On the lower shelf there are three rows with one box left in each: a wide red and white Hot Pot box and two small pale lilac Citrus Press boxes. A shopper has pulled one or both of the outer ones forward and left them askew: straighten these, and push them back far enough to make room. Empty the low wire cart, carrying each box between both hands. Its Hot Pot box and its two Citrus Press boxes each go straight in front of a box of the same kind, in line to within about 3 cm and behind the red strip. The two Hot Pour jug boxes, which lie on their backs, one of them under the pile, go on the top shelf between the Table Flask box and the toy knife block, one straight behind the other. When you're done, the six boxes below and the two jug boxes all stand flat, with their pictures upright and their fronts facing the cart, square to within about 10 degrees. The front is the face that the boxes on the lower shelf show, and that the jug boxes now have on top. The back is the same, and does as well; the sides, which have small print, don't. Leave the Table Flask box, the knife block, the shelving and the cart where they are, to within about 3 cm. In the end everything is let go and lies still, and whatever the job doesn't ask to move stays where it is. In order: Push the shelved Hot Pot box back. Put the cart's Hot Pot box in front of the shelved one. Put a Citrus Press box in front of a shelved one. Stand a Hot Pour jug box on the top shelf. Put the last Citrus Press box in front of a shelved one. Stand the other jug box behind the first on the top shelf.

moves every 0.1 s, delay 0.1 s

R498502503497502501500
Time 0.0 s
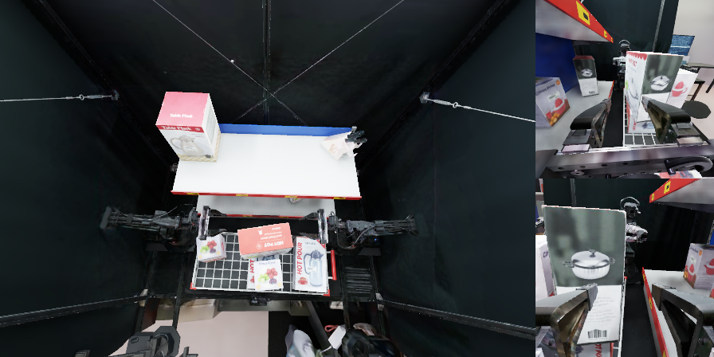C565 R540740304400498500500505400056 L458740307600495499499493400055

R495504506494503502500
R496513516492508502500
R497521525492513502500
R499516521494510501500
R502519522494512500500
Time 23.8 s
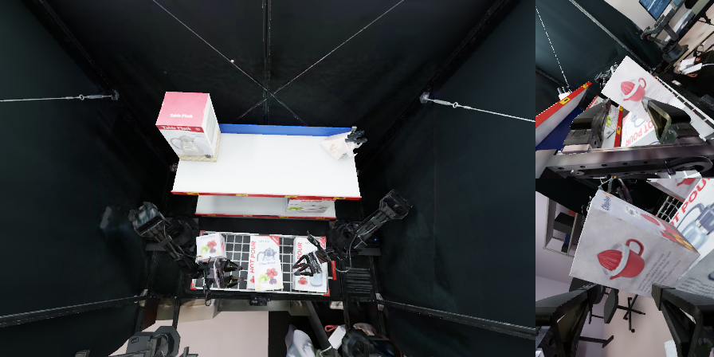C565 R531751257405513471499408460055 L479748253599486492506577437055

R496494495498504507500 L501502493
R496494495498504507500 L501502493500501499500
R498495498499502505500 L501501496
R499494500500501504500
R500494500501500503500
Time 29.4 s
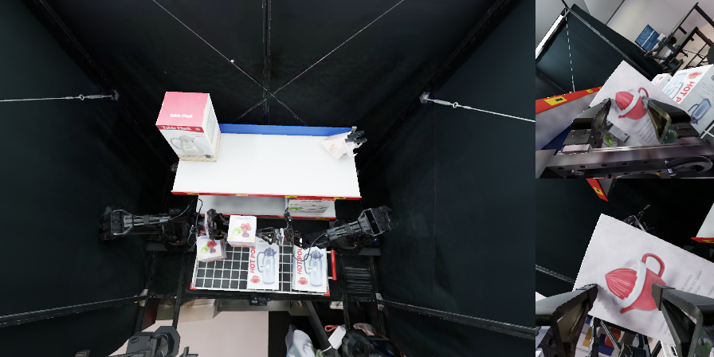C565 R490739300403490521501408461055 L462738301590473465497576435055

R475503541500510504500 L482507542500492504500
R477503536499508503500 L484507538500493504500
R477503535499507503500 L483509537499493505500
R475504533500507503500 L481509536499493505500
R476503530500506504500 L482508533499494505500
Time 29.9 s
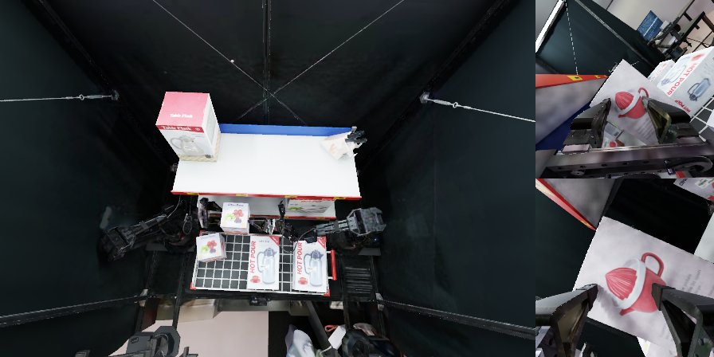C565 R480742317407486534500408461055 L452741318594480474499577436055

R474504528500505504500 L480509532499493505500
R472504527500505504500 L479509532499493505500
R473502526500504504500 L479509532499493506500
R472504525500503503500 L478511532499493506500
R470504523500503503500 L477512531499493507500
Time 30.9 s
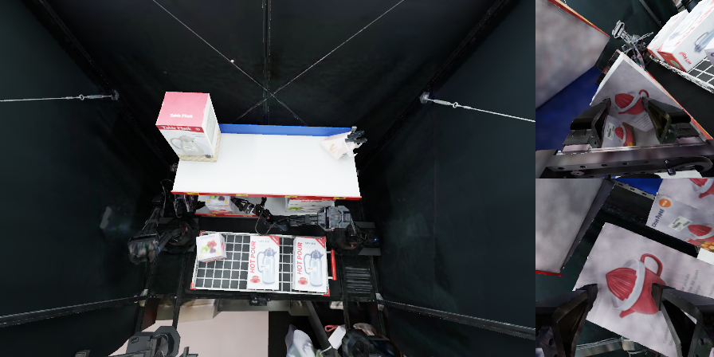C565 R459753345415480549499408461055 L431752345600502503500577436055

R479503500501497503500 L490516512499492508500
R481502495501496502500 L493515508500493508500
R485498491501496502500 L497512504500496505500
R488497487501496502500 L500511500499496504500
R490497485501495502500 L502511497499496504500
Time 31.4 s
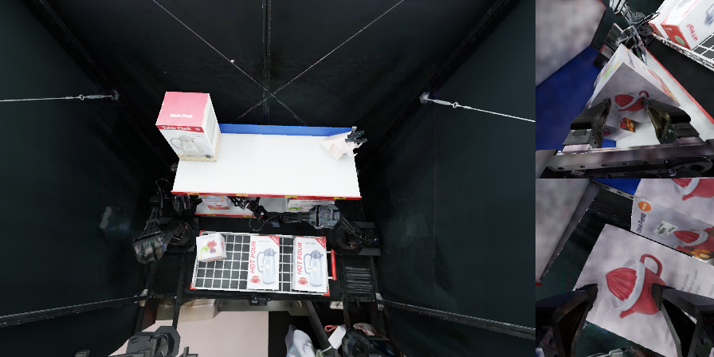C565 R455758350416479550499408461055 L427758350598514516499578437055

R490496484500495502500 L503510497499496504500
R491496483500495502500 L504509496498499502500
R492496482500495502500 L505509494
R492496481501495501500 L506508493498502499500
R492495481501495501500 L506507493498502499500
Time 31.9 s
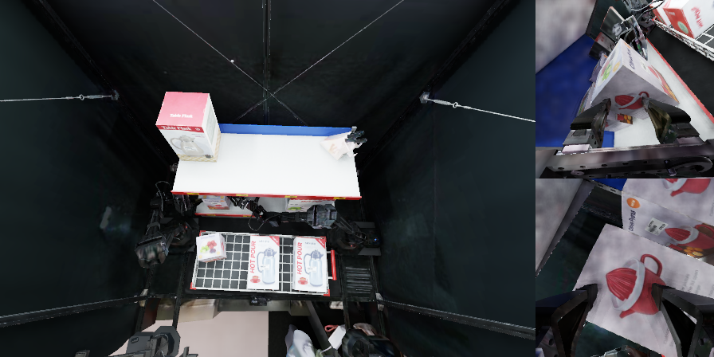C565 R454761350416479550500408461055 L426760350596519522499578437055

R493494481500496501500 L506506493498503498500
R493494481500495501500 L506505493498503498500
R493493480500495501500 L506504493498503498500
R493493480500495501500 L506505493497503499500
R493493481500496501500 L506505493497503499500
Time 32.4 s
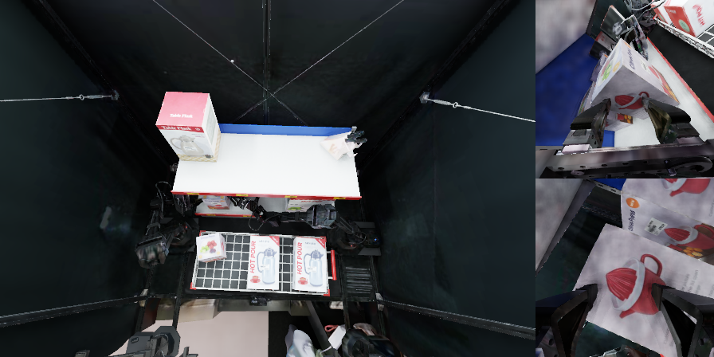C565 R454761350416479550500408461055 L426761351596518522500578437055

R493493481500496501500 L506505492498503499500
R493493481500496501500 L506505492497503499500
R492493480500495501500 L506505493497504498500
R492494480500495501500 L506505493498504498500
R493493480500495501500 L506505492497504498500
R493493480500495501500 L506504493497503499500
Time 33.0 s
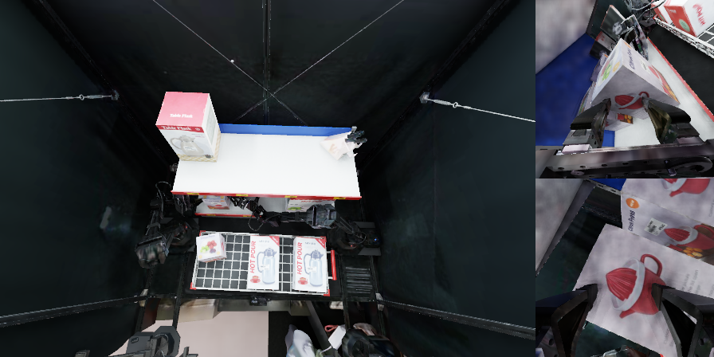C565 R454761350416479550500408461055 L426761351596518522500578438055

R492493480500495500500 L506504493497503499500
R498491487500497501500 L501503495497502499500
R503490494499499501500 L497502497498501499500
R508489497 L493501499
R512488500499500501500 L491500501498499499500
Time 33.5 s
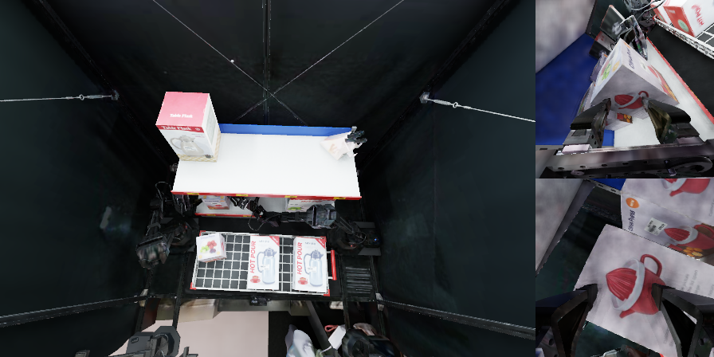C565 R455762350416479549500408461055 L425761350596519521499578437055

R514486494 L488495501500498502500
R515483488500500501500 L485490501501497504500
R516482475501500499500 L486484496502496509500
R516483464502499497500 L488480490503495513500
R517483457502497496500 L494480486503493515500
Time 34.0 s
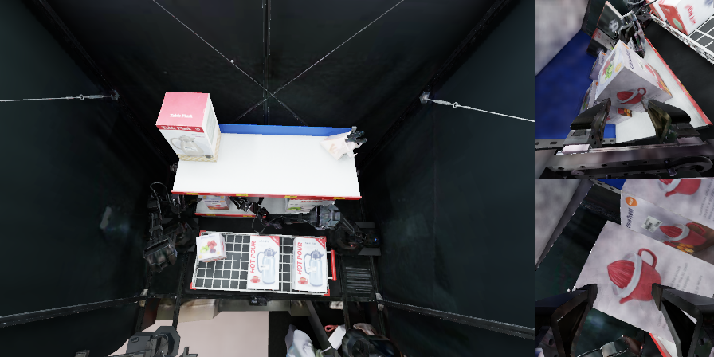C565 R459762344415483549495409459055 L420756347592529525492578438055

R517484457502497494500 L499482483503492515500
R516485466502498495500 L501486486502493512500
R517487467501496493500 L506488485502495509500
R520488466501494490500 L511489483501496506500
R521486467502494490500 L513490482501497504500
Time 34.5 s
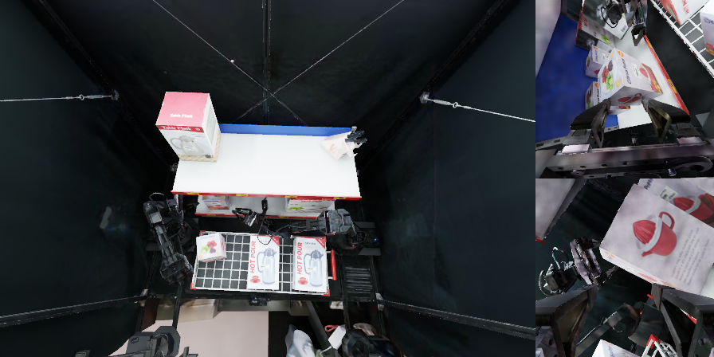C565 R466760326410494543484413454055 L423750337582546535482577439055

R524486466502491489500 L519491481500502498500
R528488467502488486500 L524491481498507492500
R531488472501487485500 L528493481495512487500
R532490475501487486500 L530495483492514484500
R533493478501486486500 L531499486488514484500
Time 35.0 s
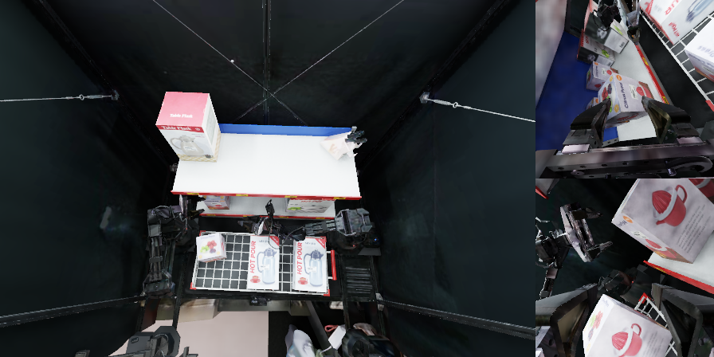C565 R475757314405511528475419447055 L432747328589538524483578440055

R534494479502486487500 L532501488485513484500
R535496478502485487500 L534505488483511487500
R536498479502485487500 L536507488481510489500
R537499481502485487500 L538509487482507493500
R538499484502486488500 L539511488483504496500
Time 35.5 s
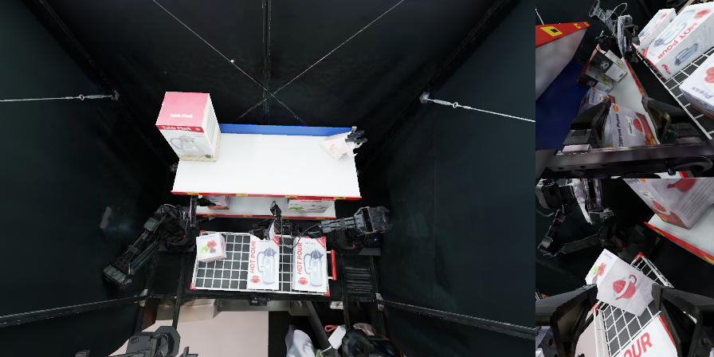C565 R488756303405531506473428437055 L446747321598522500485568428055

R537501485502487488500 L539513485485501499500
R537502486502487489500 L538516485487498502500
R526503491501492492500 L526514491491497503500
R525504492501492492500 L525515491492495505500
R529505491502490490500 L529514490492492506500
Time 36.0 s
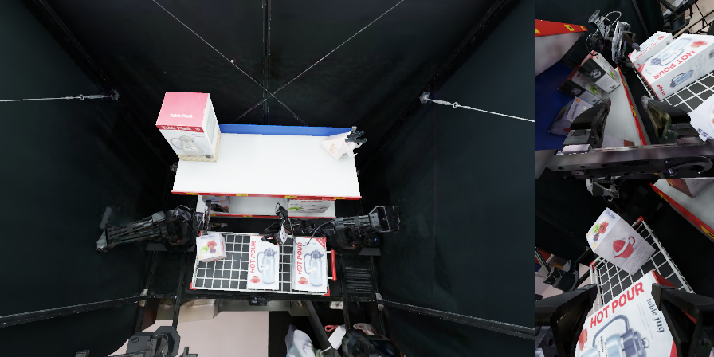C565 R501757296411545490475434429055 L459750315598521496485555418055

R533506489502488489500 L532515479493491509500
R534509489502487488500 L530517474493490512500
R524507493501491492500 L519513483496492509500
R524509492500491491500 L515514481495492511500
R526512490500490490500 L514516477494490513500
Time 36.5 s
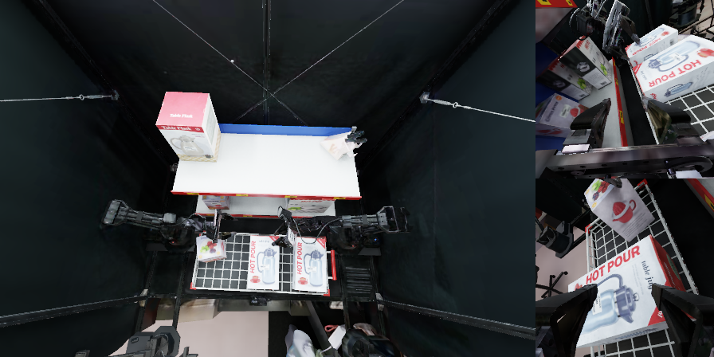C565 R512759292421557478480442421055 L470755306594533505489545411055

R523511491500492491500 L512515475495493512500
R522513490500491491500 L508517473496492514500
R524515490501489490500 L507520473495489516500
R518512493500493492500 L504516478497493512500
R517513493499493492500 L501518476498493513500
